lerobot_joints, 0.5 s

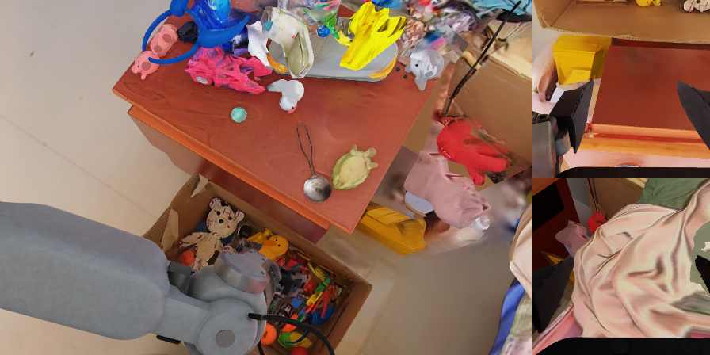R joints -69 -6 55 66 56 -33 -65, 542 -575 719, 71 38 -59, 48 -87 2, 92. L joints 124 71 -95 -111 7 -2 61, 443 -35 487, 36 -10 -93, 13 99 -6, 67. Camera 366 -47 1254, 24 11 -96, 40 -92 0
{"right_j1.pos": -69.4, "right_j2.pos": -5.9, "right_j3.pos": 55.0, "right_j4.pos": 66.5, "right_j5.pos": 55.9, "right_j6.pos": -33.1, "right_j7.pos": -64.7, "right_grip.pos": 100, "left_j1.pos": 124.1, "left_j2.pos": 71.2, "left_j3.pos": -95.2, "left_j4.pos": -110.6, "left_j5.pos": 7.5, "left_j6.pos": -2.3, "left_j7.pos": 61.1, "left_grip.pos": 73}

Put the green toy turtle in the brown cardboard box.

{"right_j1.pos": -69.4, "right_j2.pos": -5.9, "right_j3.pos": 55.0, "right_j4.pos": 66.5, "right_j5.pos": 55.9, "right_j6.pos": -33.1, "right_j7.pos": -64.7, "right_grip.pos": 100, "left_j1.pos": 120.2, "left_j2.pos": 72.4, "left_j3.pos": -97.1, "left_j4.pos": -97.2, "left_j5.pos": 18.5, "left_j6.pos": -23.9, "left_j7.pos": 53.3, "left_grip.pos": 80}
